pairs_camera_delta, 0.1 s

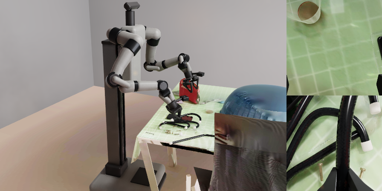R 222 135 1769, 43 76 48, 40 32 -86, 10. L 358 -43 1999, 34 93 9, -56 28 -78, 89. Base. Camera 813, 0 -94 -34

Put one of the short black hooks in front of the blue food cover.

R: position x=-1 y=+1 z=-2 rotation rx=-0.3 ry=+0.1 rz=+0.2 grip=-10 | L: position x=+0 y=+0 z=+0 | base forward=+0 left=+0 turn_left=+0.0
